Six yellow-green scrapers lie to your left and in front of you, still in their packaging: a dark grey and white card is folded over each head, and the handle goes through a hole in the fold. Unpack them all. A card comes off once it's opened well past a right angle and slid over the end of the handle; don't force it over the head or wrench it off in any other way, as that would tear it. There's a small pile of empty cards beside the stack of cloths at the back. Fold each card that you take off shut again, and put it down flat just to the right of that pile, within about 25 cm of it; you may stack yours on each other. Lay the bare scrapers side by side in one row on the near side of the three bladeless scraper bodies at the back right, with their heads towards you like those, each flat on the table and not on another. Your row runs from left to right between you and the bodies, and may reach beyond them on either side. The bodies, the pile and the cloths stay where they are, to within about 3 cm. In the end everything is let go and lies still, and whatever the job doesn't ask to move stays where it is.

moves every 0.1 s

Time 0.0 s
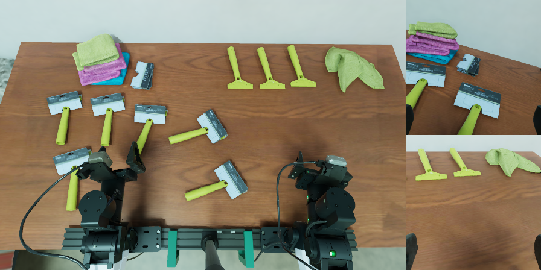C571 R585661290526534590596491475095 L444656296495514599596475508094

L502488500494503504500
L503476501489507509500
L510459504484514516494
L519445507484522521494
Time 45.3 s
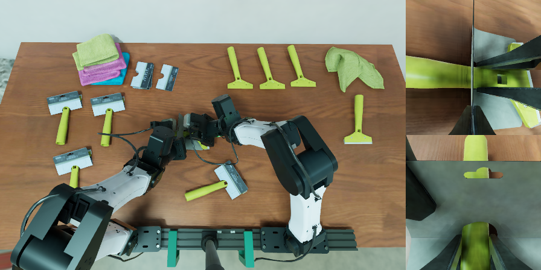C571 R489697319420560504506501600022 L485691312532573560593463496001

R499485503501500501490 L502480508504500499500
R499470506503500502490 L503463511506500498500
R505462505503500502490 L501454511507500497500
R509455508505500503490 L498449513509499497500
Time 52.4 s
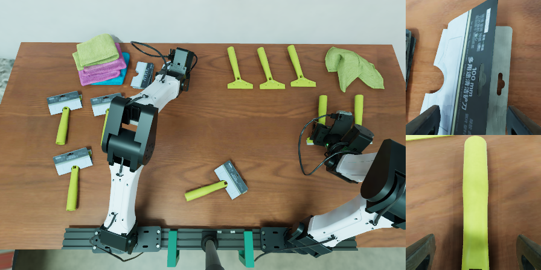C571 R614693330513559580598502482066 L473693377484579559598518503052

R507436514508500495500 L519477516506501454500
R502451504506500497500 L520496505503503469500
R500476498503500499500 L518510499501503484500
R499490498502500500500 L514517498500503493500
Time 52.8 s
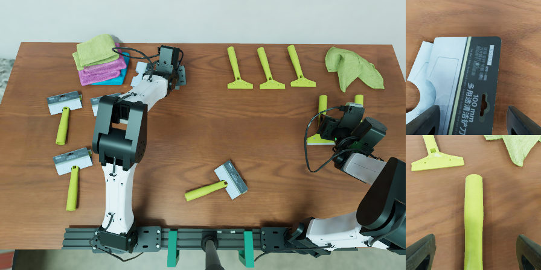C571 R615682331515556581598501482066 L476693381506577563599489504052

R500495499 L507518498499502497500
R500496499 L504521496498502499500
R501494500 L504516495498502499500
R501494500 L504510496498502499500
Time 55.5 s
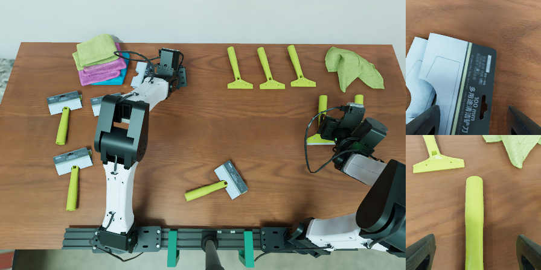C571 R614681331515556582598501482066 L478696381508577563599487503052

L506452512503503499500
L504443514505504500500
L504441504504513501500
L503440495503522502500
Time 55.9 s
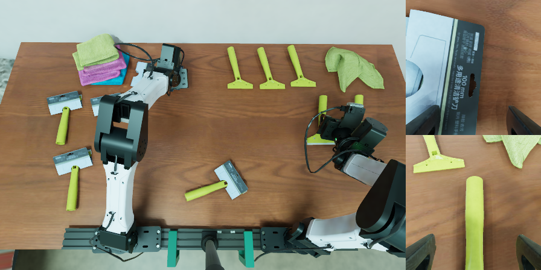C571 R614681331515556582598501482066 L481697375515585550599485496052

L504438471504527502500
L507431454507529500500
L505433441509526499500
L506436438511523499500
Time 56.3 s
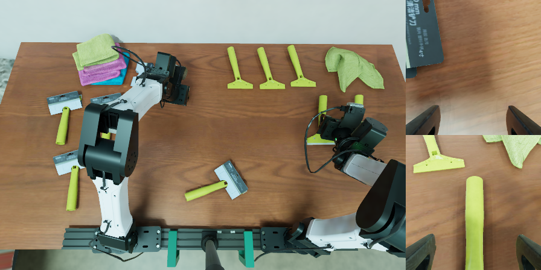C571 R614681331515556582598501482066 L483692352529590534594481471052

L507441438512520498500
L510445439513519498500
L513447439514519497500
L512448439515518497500
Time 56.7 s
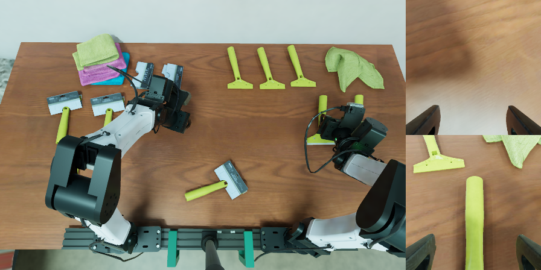C571 R614681331515556582598501482066 L487686324538589525585476453052

L511452439515517496500
L511456438514516495500
L511461437513517495500
L511464436513517494500
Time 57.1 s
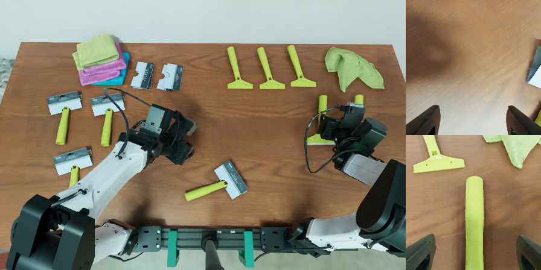C571 R614681331515556582598501482066 L491680298547587518574473438052

L511468438514518493500
L511471439514519492500
L510477447514521490500
L510481453514522488500
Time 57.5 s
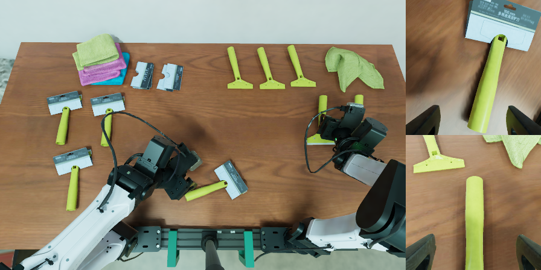C571 R614681331515556582598501482066 L494677274557582509556470423052

L508488472514522487500
L506491487514522486500
L504491503514516488500
L503487513514510491500
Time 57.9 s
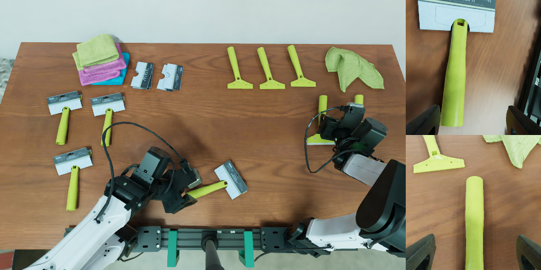C571 R614681331515556582598501482066 L496679265566575498536466413052

L503485515514505494500
L502485516513502495500
L501484516513500496500
L500485516512499497500
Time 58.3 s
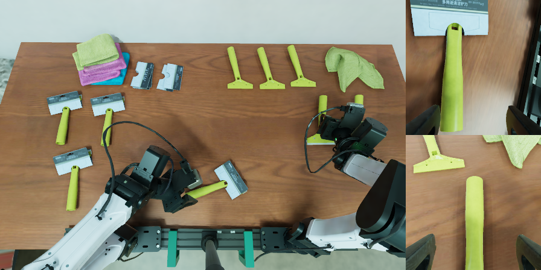C571 R614681331515556582598501482066 L496679265568573496531466411052

L500486516512499497500
L500486516511498498500
L500487513510498498500
L500490511508499499500
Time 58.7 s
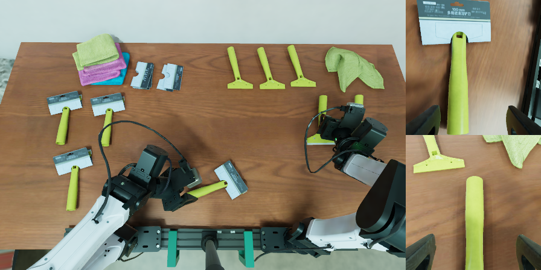C571 R614681331515556582598501482066 L496676267570572501531471409052

L500494509505499500500
L500496506503499501500
L501496505
L501495504
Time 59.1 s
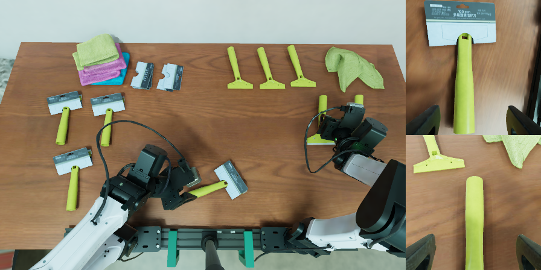C571 R614681331515556582598501482066 L496676268569573503532474409052

L502495503
L502496502
L501498501
hold
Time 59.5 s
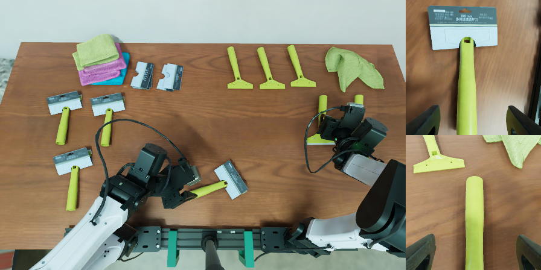C571 R614681331515556582598501482066 L496675269569572504532475409052

hold
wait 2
L503518495
L506536492
L502558483494498502500
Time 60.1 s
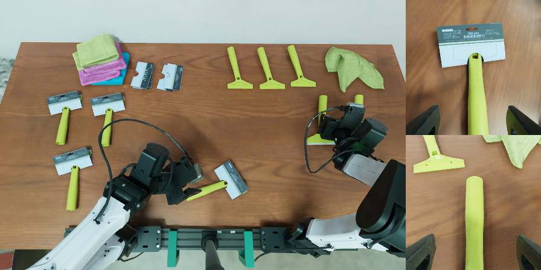C571 R614681331515556582598501482066 L500677273573568510530482406052

L495573476489497505500
L492562479489497506500
L489550480489498506500
L490532482492499505500
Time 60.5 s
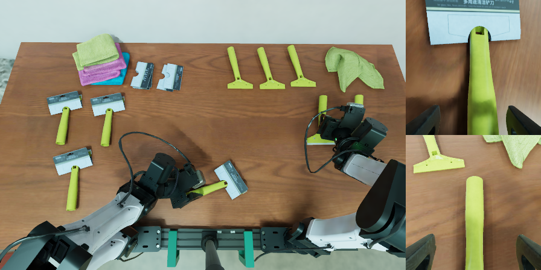C571 R614681331515556582598501482066 L500692271572569509532478408052

L490520483493499505500
L491514485494500504500
L492513486495500503500
L493512486495500503500
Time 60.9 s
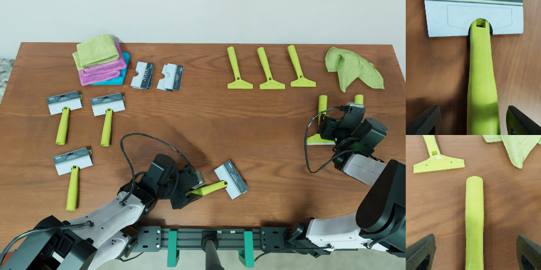C571 R614681331515556582598501482066 L500694270571570508533477408052

L492512486495500503500
L494510488496500503460
L496507492497500502460
L497505495498500501470
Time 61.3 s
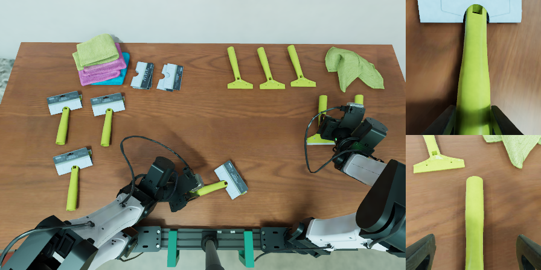C571 R614681331515556582598501482066 L499696268570571507533476409027

L497504496498500501474
L498504496498500501474
L498504496498500501474
L500487500500500500490
L502470504502500499490
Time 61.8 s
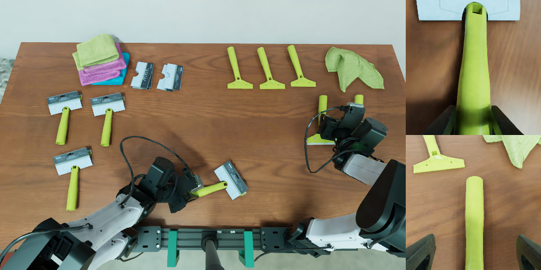C571 R614681331515556582598501482066 L498695266569572504533473410027

L504453509505500498490
L508441517508500496490
R496501499494492498500 L505438532510503494490
R491501498488484496500 L501439542511506493490
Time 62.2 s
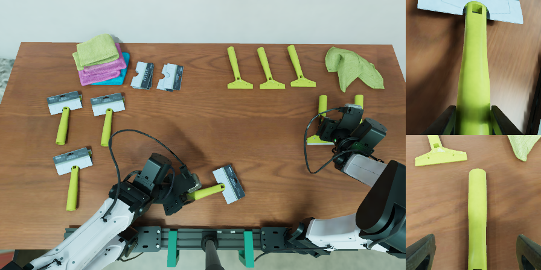C571 R612684329511562578599503485066 L494685265565576500536469412027

R477496499484472493495 L488452562510516493490
R469484503487464489495 L479462576510526493490
R451482502492461490493 L476472585515532490490
R437484500496460491500 L476479585520535487490
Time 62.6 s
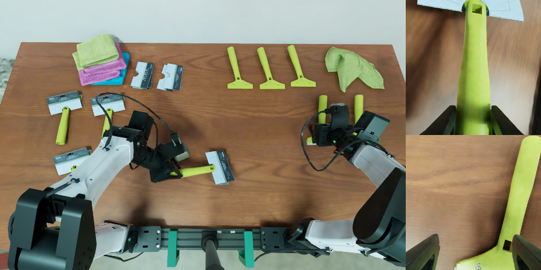C571 R600685324490577563599501515058 L485679284563575480523458412027

R425489497498462494495 L476484583522534487490
R424490495500466497500 L474489584522532488490
R423494491500469499500 L472494579521529490490
R421500484498471501500 L470500575520527493490
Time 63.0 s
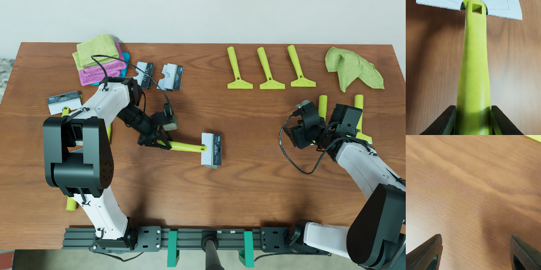C571 R575682322470579554587498550055 L476678306562570466494460408027

R420506479496472503495 L475507558518522495490
R420507478497473504495 L480512545516517496490
R422507478498473506494 L488513525512510497490
R423507478499472507500 L494513515510504497490
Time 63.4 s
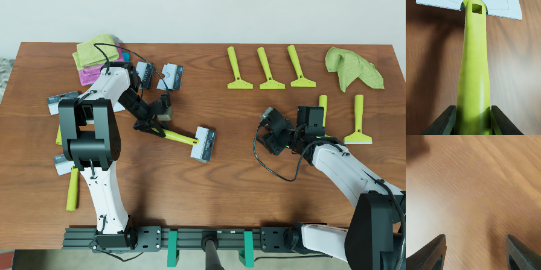C571 R549683316453578541568502573048 L472684316558571461478468408027

R428507480501471509495 L496517511509501498490
R431512479500469510500 L497522506505500498490
R442518479501467512495 L497522505504500500490
R451518482504465514500 L497522506504500502490
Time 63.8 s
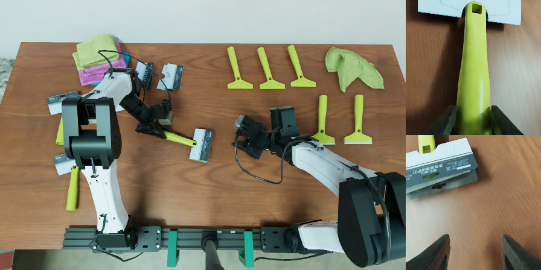C571 R530687311435571526542506590042 L471692317558574464477473407027

R468514488507468516495 L497514506504500504490
R479509493509470516500 L498507506503499505490
R488500500509478513500 L497504506503499505490
R495494505508486510500 L496501505502499506490
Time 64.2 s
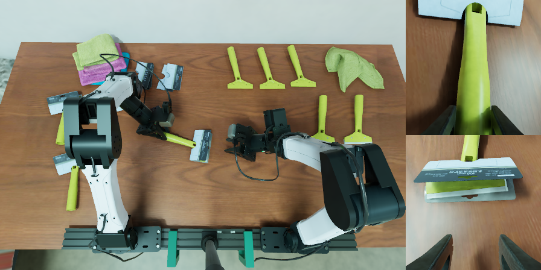C571 R524691307422561511517505598038 L471694317558574465478473406027

R497494504505492506500 L496500506503499506490
R498497504503496504500 L496500506503500505490
R499500504501497503500 L496500506503500505490
R499501504 L495499507504500505490
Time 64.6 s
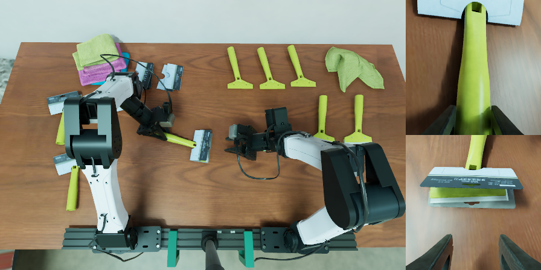C571 R523690307419558510513502599038 L472695316558574465479472406027

R499501504 L495499507504500505490
R500501503 L495499506503500505490
R500500502 L495499505503500505490
L494499505502500504490
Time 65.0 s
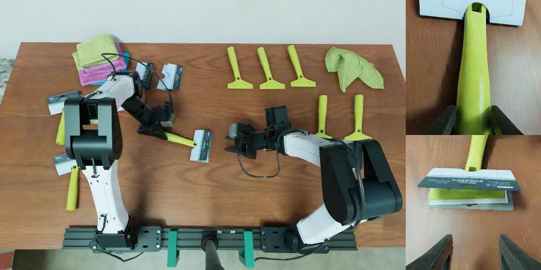C571 R523690308418557509512502599038 L472694317556575466479473406027

L494500504502500503490
L494500504
L496500503
L497499503
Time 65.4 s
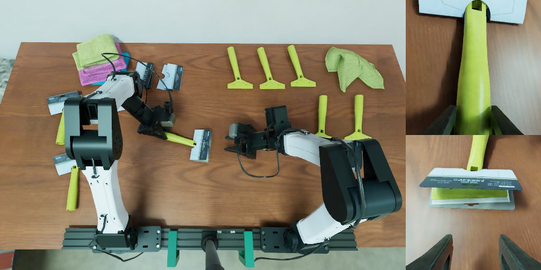C571 R523690308418557508511502599038 L472695317555576466479473406027

L498500503
L498500502
L498500502
L498500502
L499500502
L499500502
hold
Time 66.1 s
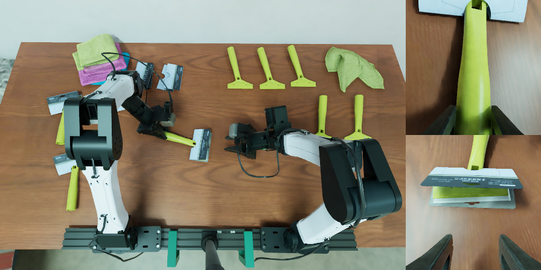C571 R523690308418557508511502599038 L471695318554577466479473406027

hold
hold
hold
R483511497500508502500 L501500500501500502490
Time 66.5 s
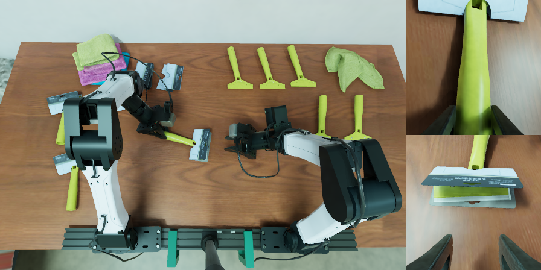C571 R523690310418556511512498599038 L471695318554578466479474406027

R465523493500514504500 L500500500501500504490
R463530484491512502500 L500500500501500506490
R472534481480508498500 L501499499501499506490
R477519496486507497500 L503499498500499504490
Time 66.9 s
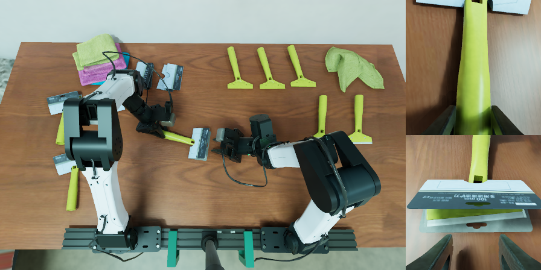C571 R512696308417553516519499598038 L469695319548582468480475405027

R472504506495505498500 L504499497500499503490
R469495509499503499500 L504499495
R474493508499503499500 L505499495
R478488507499504498500 L505498494498498498490
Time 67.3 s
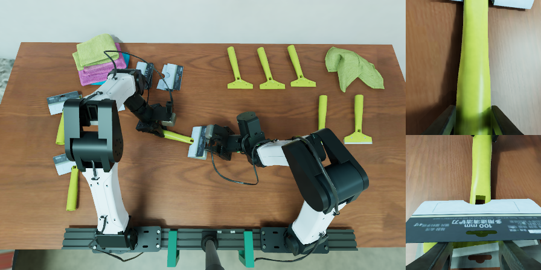C571 R504695310417554516520501598038 L469695320545584469481476405027

R479483505499503498500 L507498493497498497490
R480481504499504496500 L507498493498498497490
R480477505501504495500 L507498494498499497490
R482482507503504495507 L507500495496499492490
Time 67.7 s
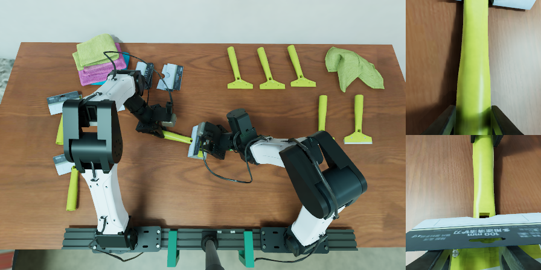C571 R498694310421560514521505598039 L468695319545584470482475405027

R483491509504504496507 L507502496495500487490
R496506505503504498511 L507503497496500486490
R507519499502503499508 L508504498496500485490
R504523497501503499500 L507502501497499486490
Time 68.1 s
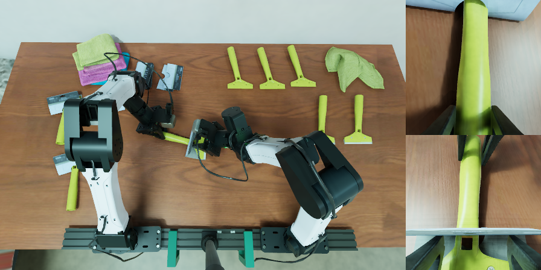C571 R496693313421559518523500597051 L469696318548581467479475406027

R499524493497504497500 L506502502497498488490
R487516498498504497500 L506501503498498490490
R477513502498503497500 L506501503498498491490
R476511503499502497500 L506501503498498491490
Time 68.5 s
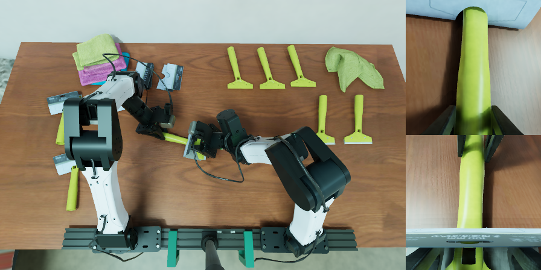C571 R491697313421558517523502597052 L469696317550580466478474406027

R483509504500503497500 L506501503498498492490
R493508502500504497500 L505501503499498494490
R497508501500504497500 L505501502500499496490
R499508499500503497460 L505501502500500497490
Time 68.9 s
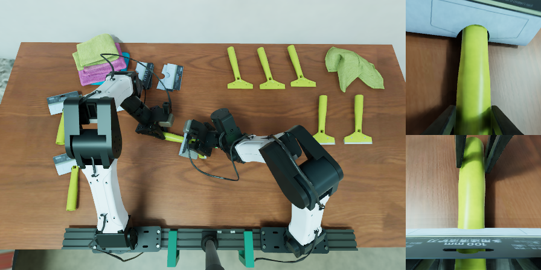C571 R488697314421559518524502597042 L470696318554577466479474406027

R499508498500503497460 L504501501500500497490
R499508498500502497468 L503501500
R500508499500503497478 L502501500
R500508499500503497478 L502501499
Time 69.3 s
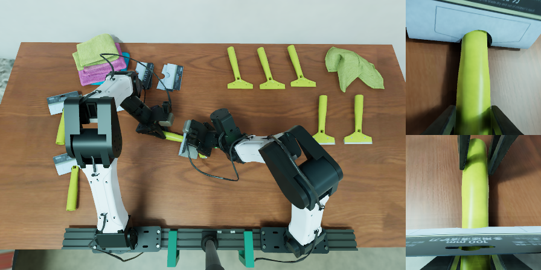C571 R488697314421559518524502597022 L470696318556576467478474406027

R501508499499502497478
R501508498499502497490 L499487504502499500519
R501508499499502497490 L498474508504498501519
R501507498499502497490 L492460508504492503515
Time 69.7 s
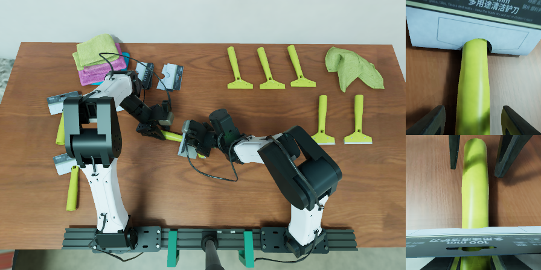C571 R487697314421559519525501597022 L471695319558574467478475406044

R503505498498502498490 L485449508504486508500
R504505498 L485450505504466514500
R504505498 L487456501503448519500
R504505498 L492468489496436515500
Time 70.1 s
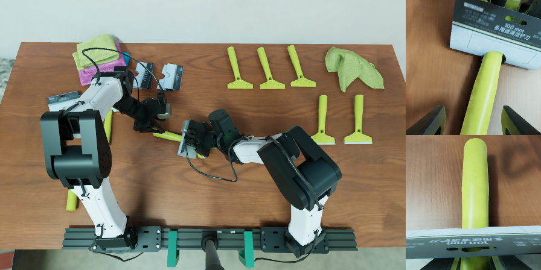C571 R487697314422559520525501597022 L469684322558581493509485401044

R504504498 L494478482490431509500
R504504498 L494487478487430502500
R504504498 L496491477487430497500
R504503499 L497490477490432490500
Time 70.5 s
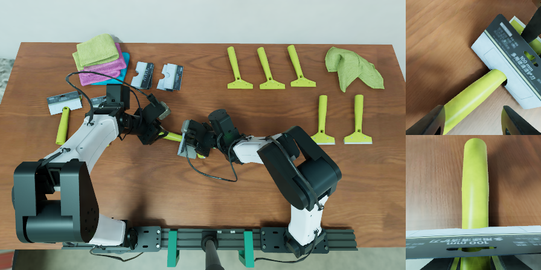C571 R487697314422559520525501597022 L471681318553580527564482425044

R504503499 L497490477493433486500
R504503499 L496492475493442484500
R503503499 L496496474494450484500
R503503499 L492499481495464490500
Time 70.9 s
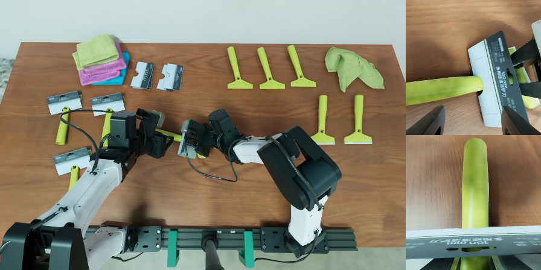C571 R487697314422559520525501597022 L474679309548573549587467462044

R503503499 L490500488495477496500
R503503499 L487498497498484500500
R503503499 L488497500500489502500
R503503499 L489497500501491503500
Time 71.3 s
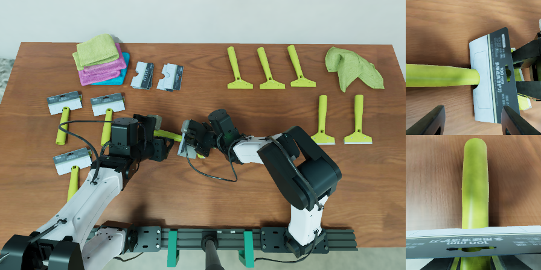C571 R487697314422559520525501597022 L474679308547573550588462473044

R503503499 L489497500502492504500
R503503499 L489497500502492504500
R503503499 L491498500502493504500
R503503499 L493501500500495503500
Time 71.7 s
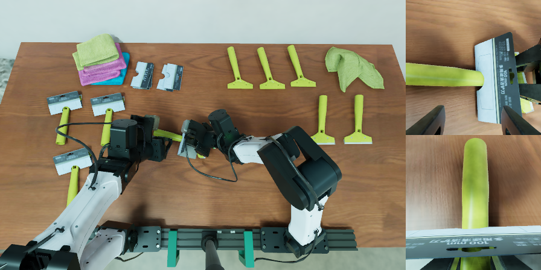C571 R487697314422559520525501597022 L473678308543572554590464477044

R503503499 L495502500500497503500
R503503499 L497502500
R502503499
R502503499
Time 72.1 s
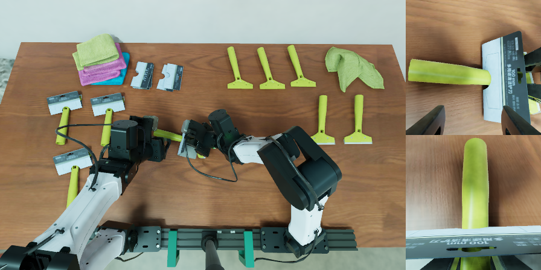C571 R487697314422559520525501597022 L471679308540574555592466479044

R503503499
R502503499
R502503499 L510504491501501502522
R502503499 L519509483502502505522
